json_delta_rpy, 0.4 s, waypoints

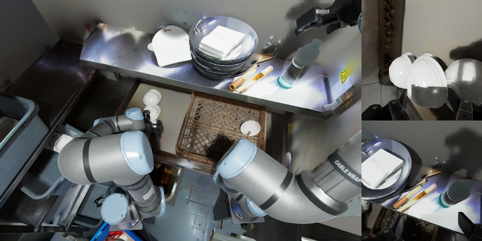R 373 -356 746, 51 -1 -86, 2 -100 3, 87. L 521 202 87, 82 -4 -57, -57 3 -82, 68. Camera -86 38 1063, 51 -3 -86, -5 -100 0

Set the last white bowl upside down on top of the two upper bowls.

{"left": {"position": {"x": -54.4, "y": -45.9, "z": 100.3}, "rotation": {"roll": 0.0, "pitch": -0.1, "yaw": 0.0}, "grip": 0.46}}
